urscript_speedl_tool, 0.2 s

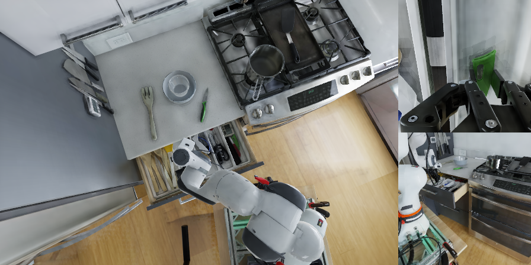R -99 1144 82, -4 99 12, -93 0 -36, 26. Camera 1017, -1 98 18, 100 1 0

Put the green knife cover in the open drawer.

speedl(in_tool([0.001, -0.004, 0.001, 0.00, 0.00, 0.00]), a=5)
rq_move(255)
